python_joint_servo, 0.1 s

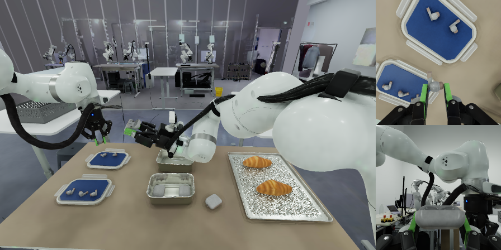R joints 42 26 -7 -111 130 87 -139, 459 176 299, -10 89 44, 99 12 -1, 60. L joints 5 2 -9 -114 -1 116 -35, 562 361 170, 0 -2 -100, 54 -84 2, 23. Camera -83 -43 575, 90 0 -44, 1 -100 1
right.servo_j([0.728, 0.447, -0.124, -1.937, 2.270, 1.527, -2.430])
right.gripper.move(0.060)
left.servo_j([0.088, 0.033, -0.162, -1.985, -0.018, 2.025, -0.614])
left.gripper.move(0.023)

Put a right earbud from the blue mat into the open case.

right.gripper.move(0.020)
left.servo_j([0.086, -0.080, -0.147, -1.987, -0.185, 1.922, -0.792])
left.gripper.move(0.000)
